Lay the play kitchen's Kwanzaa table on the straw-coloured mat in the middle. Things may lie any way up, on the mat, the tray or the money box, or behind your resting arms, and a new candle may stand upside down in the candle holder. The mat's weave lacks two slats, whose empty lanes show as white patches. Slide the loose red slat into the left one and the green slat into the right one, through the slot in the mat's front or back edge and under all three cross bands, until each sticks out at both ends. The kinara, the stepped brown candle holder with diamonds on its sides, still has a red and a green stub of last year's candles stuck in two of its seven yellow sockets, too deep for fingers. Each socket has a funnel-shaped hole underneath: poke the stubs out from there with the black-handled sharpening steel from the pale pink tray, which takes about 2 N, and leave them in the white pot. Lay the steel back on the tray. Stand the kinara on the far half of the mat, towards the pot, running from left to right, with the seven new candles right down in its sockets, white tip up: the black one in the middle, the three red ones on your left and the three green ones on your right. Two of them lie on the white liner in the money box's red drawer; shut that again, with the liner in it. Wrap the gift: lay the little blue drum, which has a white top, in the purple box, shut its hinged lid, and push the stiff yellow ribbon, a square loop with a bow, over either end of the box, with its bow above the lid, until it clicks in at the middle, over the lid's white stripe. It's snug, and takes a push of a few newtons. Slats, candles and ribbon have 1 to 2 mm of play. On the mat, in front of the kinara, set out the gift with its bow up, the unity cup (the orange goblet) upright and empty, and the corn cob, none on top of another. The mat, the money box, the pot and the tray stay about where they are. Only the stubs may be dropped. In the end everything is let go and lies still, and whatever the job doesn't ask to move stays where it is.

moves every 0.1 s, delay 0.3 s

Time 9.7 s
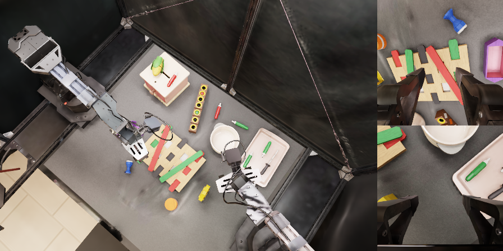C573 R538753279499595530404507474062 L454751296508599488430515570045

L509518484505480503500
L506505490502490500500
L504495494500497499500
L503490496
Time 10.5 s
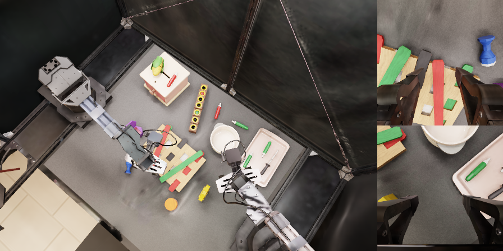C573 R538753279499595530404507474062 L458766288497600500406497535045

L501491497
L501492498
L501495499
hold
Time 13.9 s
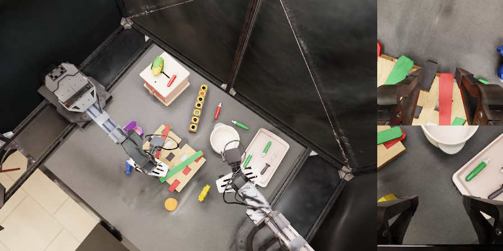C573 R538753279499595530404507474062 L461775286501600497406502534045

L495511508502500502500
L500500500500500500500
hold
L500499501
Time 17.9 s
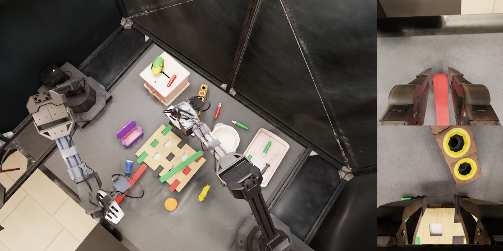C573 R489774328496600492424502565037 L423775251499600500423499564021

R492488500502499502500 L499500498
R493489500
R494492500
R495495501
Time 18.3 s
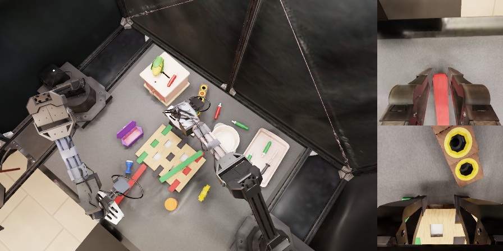C573 R489774328496600492424502565037 L422775251499600500423499564021

R497500501
R498504501
R498506499
R498508496
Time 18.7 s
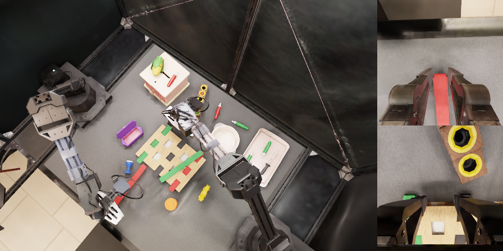C573 R487774327495600493424501564037 L422775251499600500423499564021

R498508494
R498509493
R499508493
R499507494
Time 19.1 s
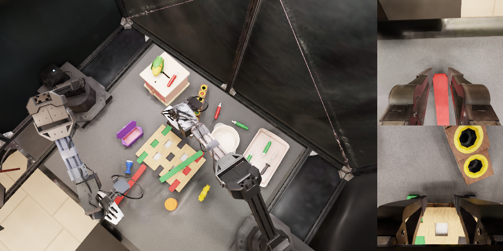C573 R486774328494600495424498565037 L422775251499600500423499564021

R501506495
R501505496
R502505496
R502505496
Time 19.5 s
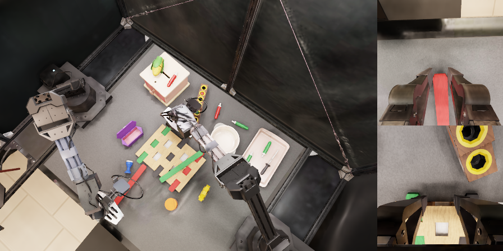C573 R485775327493600495423498564037 L422775251499600500423499564021

R501503497
R500502498
hold
hold
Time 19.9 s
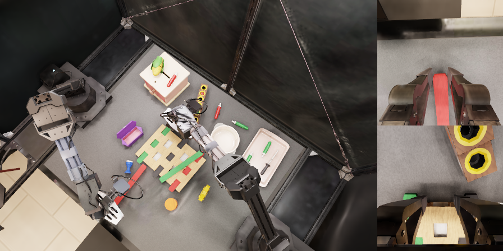C573 R486776327494600494423499564037 L422775251499600500423499564021

hold
hold
hold
L499502500
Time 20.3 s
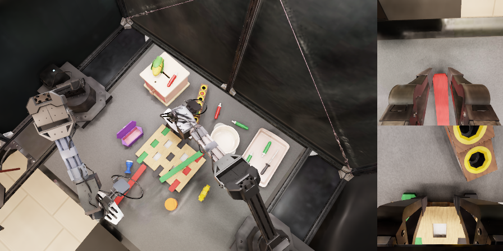C573 R486777326494600494423500564037 L422775251499600500423499564021

L499504499500501500490
L500506499499502500490
L500508499
L499506500
L498507502
L498508503
L499508503
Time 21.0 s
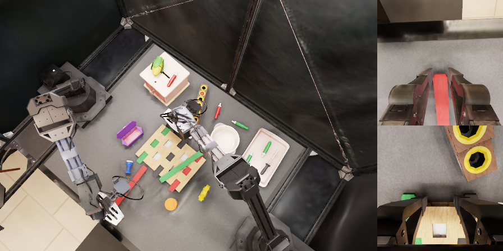C573 R486777326494600494423500564037 L422777250499600498424501565021

L498508503
L500500500500500500490
L500500500
L500500500
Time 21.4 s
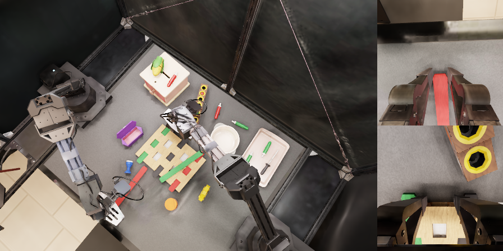C573 R486777326494600494423500564037 L422777249499600498424501565021

L500499500
L500498501
L500497501
L500498501
L500496502
L500495503
L499494504500501500490
L499493505
L499493505
L500494504
L500495503
L500496503
L499496503
L499495502
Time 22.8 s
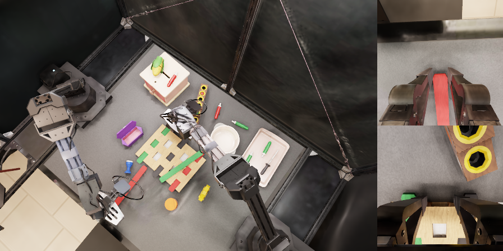C573 R486777326494600494423500564037 L422777250499600498424500565021

L500496501
L501498501
hold
hold
hold
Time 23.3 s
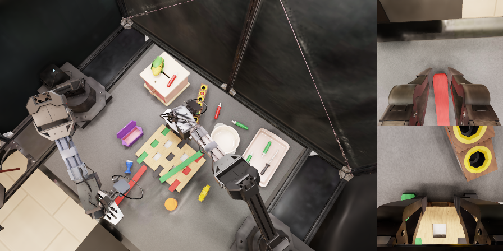C573 R486777326494600494423500564037 L422776250499600498424501565021

hold
L500501501500503500490
L500502501500505500490
L500501501500503500490
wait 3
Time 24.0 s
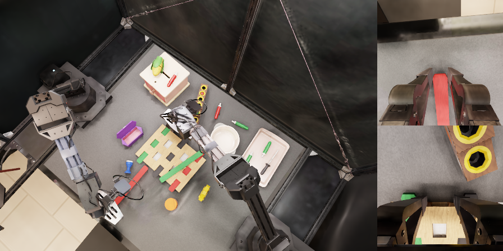C573 R486777326494600494423500564037 L422776251499600498427500568021

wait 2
L501501501
L502501502
L503501504
L505500505
L505499505
L505500505
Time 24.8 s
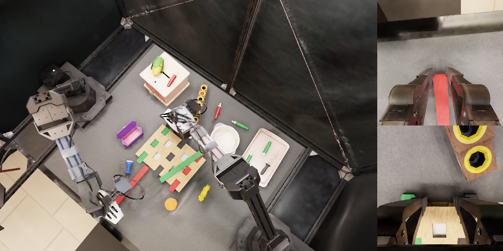C573 R486777326494600494423500564037 L423776252499600498427500568021

L505500505
L507500506
L508500506
L509501507
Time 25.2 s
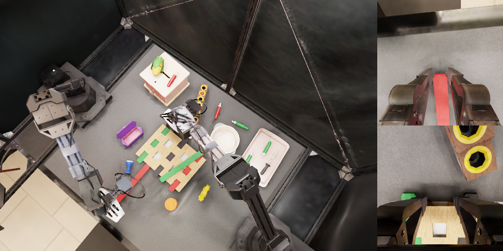C573 R486777326494600494423500564037 L423776253499600498427501569021

L509501507
L509501506
L509502506
L509502505
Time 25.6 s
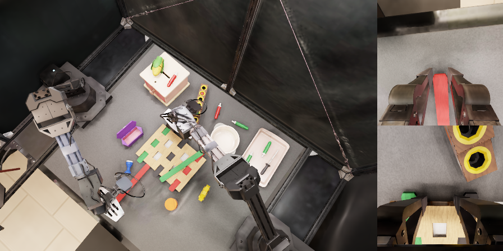C573 R486777326494600494423500564037 L423776253499600497428501569021

L509502505
L509502505
L508502505
L500500500500500500490
R497499498 L500500500
R497500498
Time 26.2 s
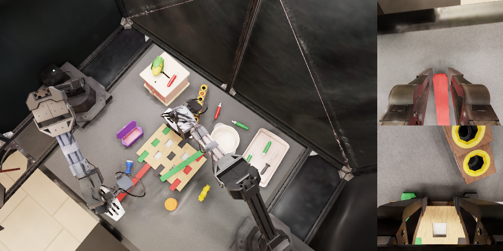C573 R486777327494600494424500565037 L424776254499600497428501569021

R497500498
R497499498 L498500499
R497499498 L497499497
R497500498 L494499494
R498500498 L492498490
R498499499 L489497487
R498500498 L487497484500500500490
L486499483
R506499506 L484500484
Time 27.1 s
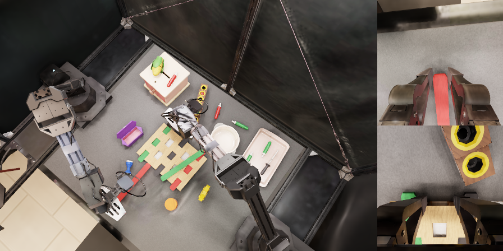C573 R486777327494600494424500565037 L424775254499600498427501568021

R508500507 L484499486
R508500507 L485500488
R507500506 L487500488
R505500505 L487500488
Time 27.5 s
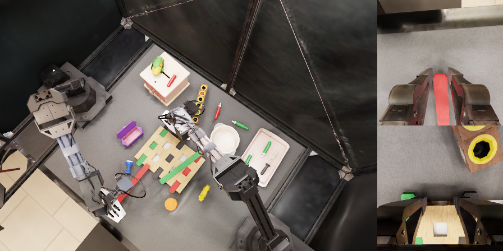C573 R484777324494600493423500563037 L424775252499600499426500567021

R503500503 L487501489
L487500489
L489500491
L493500494
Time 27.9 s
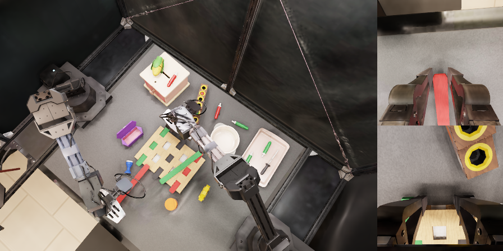C573 R485777326494600493423500564037 L424775252499600498426500567021

L497500497
hold
hold
hold
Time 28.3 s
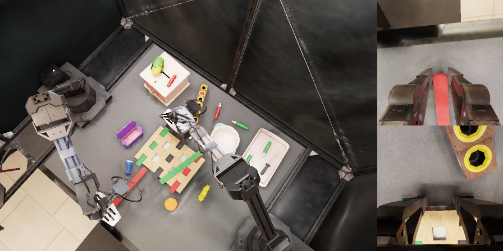C573 R485777326494600493423500564037 L421775249499600498427501569021

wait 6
L501501498500499499490
L503501496500498499490
L504503495
L505504495501498500490
L504503496
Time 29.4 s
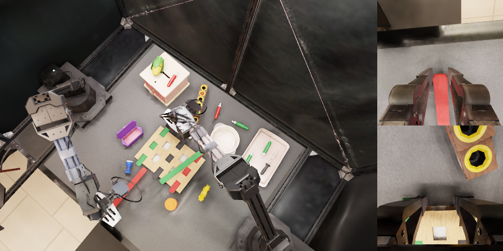C573 R485777326494600494423500564037 L421775249499600497426501568021

L503504498
L503504499501498500490
L503505500
L503506501
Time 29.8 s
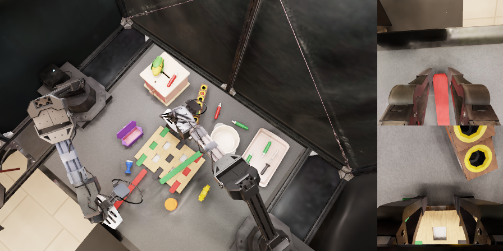C573 R485777326494600494423500564037 L422776247499600498425501566021

L502506501
L502507501
L502506501
L500500500
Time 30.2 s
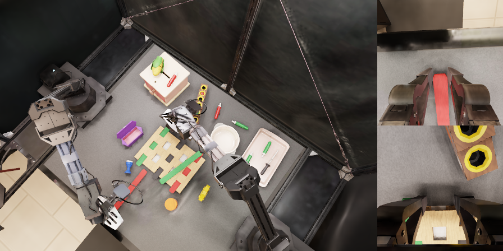C573 R485777326494600494423500564037 L422777246499600498424501565021

L500500500
hold
hold
hold
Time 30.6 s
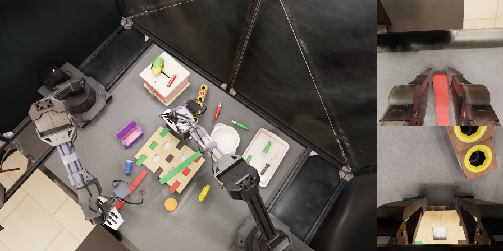C573 R485777326494600494423500564037 L422777246499600498424501565021

L501500502
L503498503
L503498504
L504497505
L503496504
L503496504
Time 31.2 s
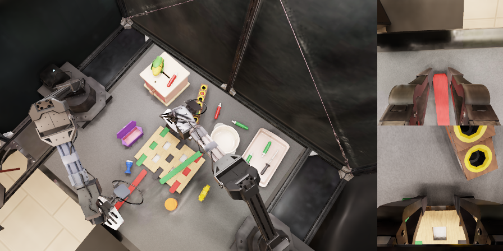C573 R485777326494600494423500564037 L422777246499600498424501565021

L502497503
L502497504
L502496503
L502497503
L501497503
L501498502
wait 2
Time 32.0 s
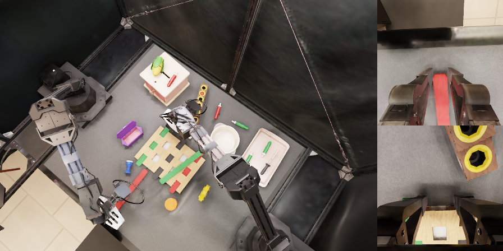C573 R485777326494600494423500564037 L423777246499600498424501565021

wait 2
L501500502
L502500503499501500490
L503500504
L504499504
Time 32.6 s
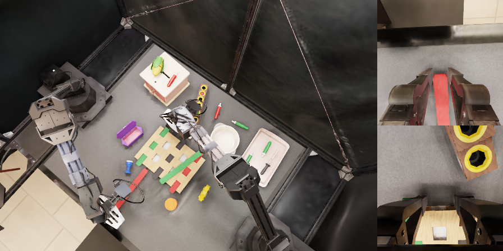C573 R485777326494600494423500564037 L423777247499600498424501565021

L504500505
L504500505
L503500506
L504500505
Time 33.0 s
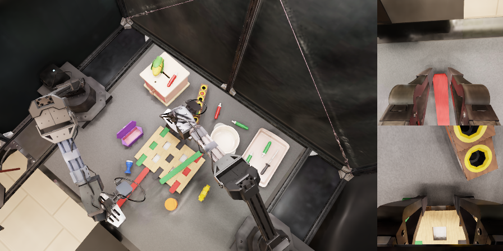C573 R485777326494600494423500564037 L424777249500600498425501566021

L504500505
L504500505
L502500503
hold
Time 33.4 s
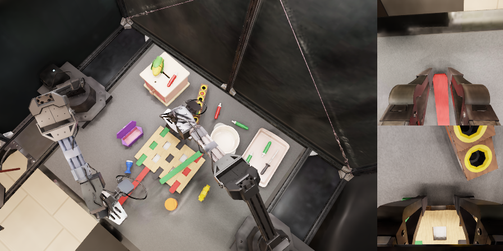C573 R485777326494600494423500564037 L426777251500600498425501566021

hold
hold
hold
L502501502
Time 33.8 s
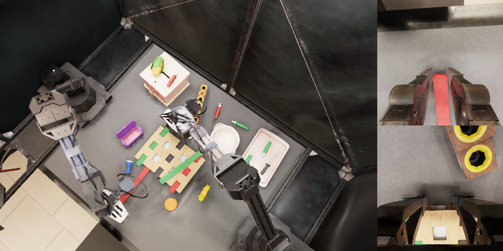C573 R485777326494600494423500564037 L426776252500600498425501566021

L504501504
L509500511500501500490
L513500515
L516500519
L517501521
L517501522
L517501522
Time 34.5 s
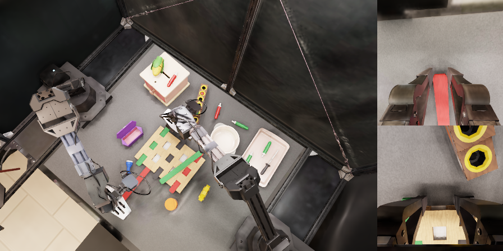C573 R485777326494600494423500564037 L430777256500600498426501567020

L518501522
L519501523
R496499497 L522501525
R494501494 L525502527
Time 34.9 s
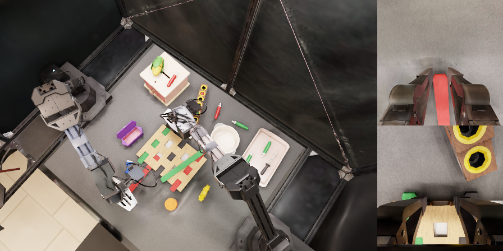C573 R486777327495600494424500565037 L434776262500600497426502567020

R494501495 L525502527
R495500495 L524502527
R497501496 L522502526
R498500498 L522502526
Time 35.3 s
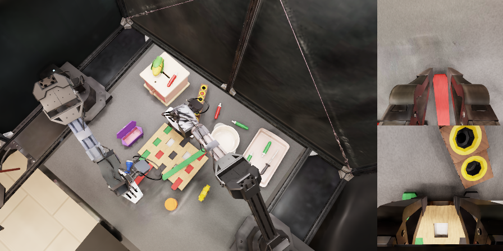C573 R487777328495600494424500565037 L440776269499600497426502568020

L520501523
L518502523
L516501519
R502500501 L513501516
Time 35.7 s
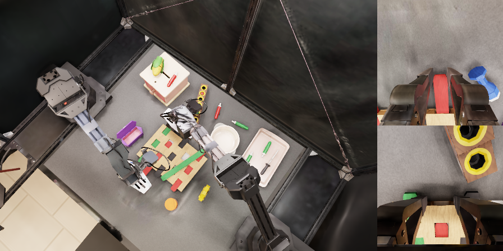C573 R486777326494600494423499564037 L448776278500600497426502567019

R502500501 L509501511
R502500501 L506502508
R502500501 L504502505
R502500501 L503501503
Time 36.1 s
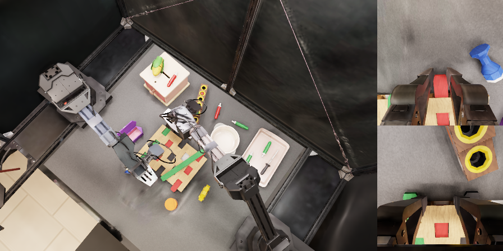C573 R485777326494600494423499564037 L452776283500600497426502567018

R502500501 L502501502
R502500501 L501501502
L501501502
L502501501
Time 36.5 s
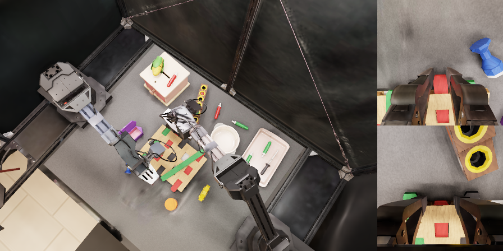C573 R485777326494600494423499564037 L453776284500600497426502567018

L501501502
L501501501
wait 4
L502501502
L503501504
L505501506501500500508
L505501507
L503501504
L501501502
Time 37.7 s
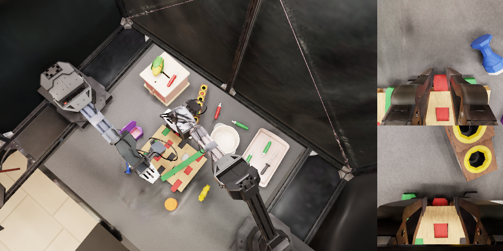C573 R486777326494600494423500564037 L454776286500600497425502566018

hold
hold
hold
hold
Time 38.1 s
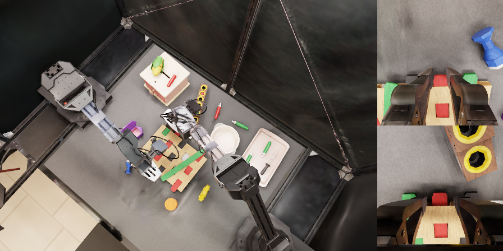C573 R486777326494600494423500564037 L455776287500600498425501566018

L499501500500500501516
L499501500500500501516
L499501500500500501510
L499501498
L499501498
hold
